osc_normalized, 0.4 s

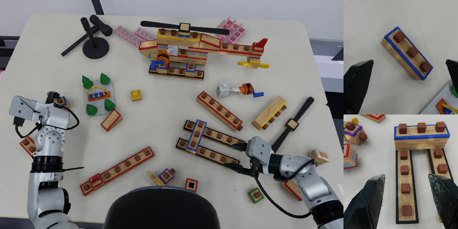R 230 -164 72, 31 80 -52, 93 -38 -3, 48. L 360 364 80, 50 57 -65, 86 -32 39, 81. Camera 63 -5 700, 42 1 -91, 1 -100 0

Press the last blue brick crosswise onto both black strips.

[0.000, 0.000, 0.000, 0.000, 0.000, 0.000, -0.20, 0.019, 0.111, -0.029, -0.017, -0.007, 0.064, -1.00]
